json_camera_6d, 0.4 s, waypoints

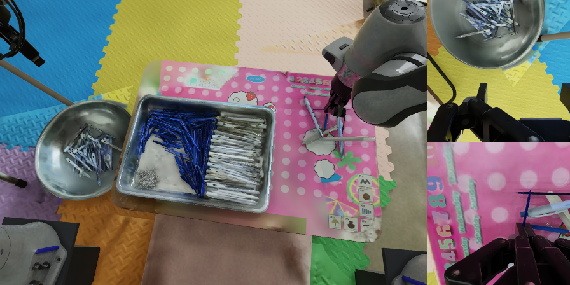R 328 -96 762, 5 36 93, -22 91 -34, 5. L -471 -224 693, 5 36 93, -77 -58 26, 89. Camera 984, -5 -36 -93
{"right": {"position": [0.328, -0.096, 0.762], "rotation": [0.975, 0.187, -0.122, -0.218, 0.915, -0.340], "gripper": 0.005}, "left": {"position": [-0.471, -0.224, 0.693], "rotation": [-0.635, 0.732, -0.248, -0.771, -0.579, 0.265], "gripper": 0.089}}

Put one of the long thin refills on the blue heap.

{"right": {"position": [0.327, -0.103, 0.743], "rotation": [0.975, 0.183, -0.125, -0.216, 0.914, -0.343], "gripper": 0.000}, "left": {"position": [-0.472, -0.223, 0.692], "rotation": [-0.633, 0.733, -0.247, -0.772, -0.578, 0.264], "gripper": 0.089}}
